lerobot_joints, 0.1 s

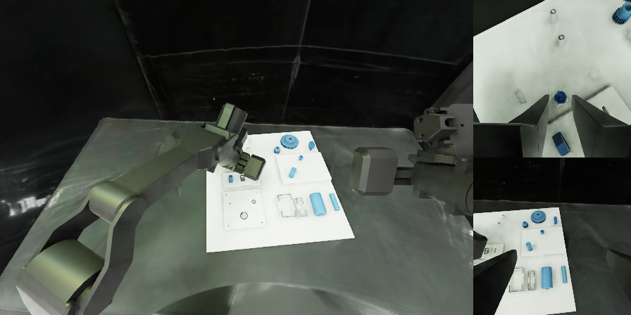R joints 0 70 75 -45 -1 -1, 353 -248 280, 76 1 -65, 2 -100 0, 86. L joints -26 129 104 -34 0 0, 503 9 54, 46 -22 -86, -43 -90 0, 21. Camera 153 -3 551, 59 2 -81, 2 -100 -1
{"right_j1.pos": 0.0, "right_j2.pos": 70.5, "right_j3.pos": 75.0, "right_j4.pos": -45.1, "right_j5.pos": -0.5, "right_j6.pos": -0.5, "right_grip.pos": 100, "left_j1.pos": -25.6, "left_j2.pos": 129.4, "left_j3.pos": 104.5, "left_j4.pos": -34.1, "left_j5.pos": -0.2, "left_j6.pos": -0.2, "left_grip.pos": 25}

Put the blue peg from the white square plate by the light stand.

{"right_j1.pos": 0.0, "right_j2.pos": 70.5, "right_j3.pos": 75.0, "right_j4.pos": -45.1, "right_j5.pos": -0.5, "right_j6.pos": -0.5, "right_grip.pos": 100, "left_j1.pos": -25.6, "left_j2.pos": 128.4, "left_j3.pos": 104.8, "left_j4.pos": -35.1, "left_j5.pos": -0.1, "left_j6.pos": -0.1, "left_grip.pos": 25}
